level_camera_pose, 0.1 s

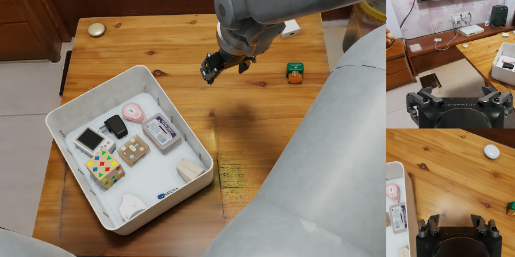R 15 726 545, -11 96 27, 93 0 38, 66. L -655 618 343, 35 56 75, 90 1 -43, 102. Camera 863, -6 86 50, 100 7 0
R504681386489596527593500538066 L336655336535556575590501457102

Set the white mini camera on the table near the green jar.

R494682382487596526590501544067
